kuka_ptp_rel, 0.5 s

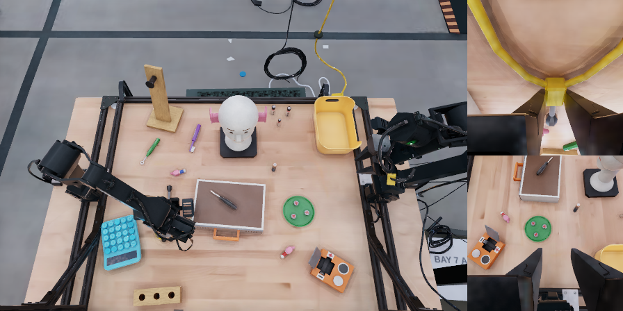R joints 3 43 73 -87 1 3, -4 -321 290, 0 54 -84, 100 -1 -1, 30. L joints -23 107 54 -50 -22 60, -34 211 17, 43 4 -90, -7 100 1, 18. Camera -308 -17 1031, 40 2 -91, 1 -100 -1

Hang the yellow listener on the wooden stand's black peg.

R: GRIP(29.6)
L: PTP_REL {A1 2.81, A2 -7.63, A3 -0.19, A4 -4.61, A5 -0.61, A6 1.47}
L: GRIP(0.0)
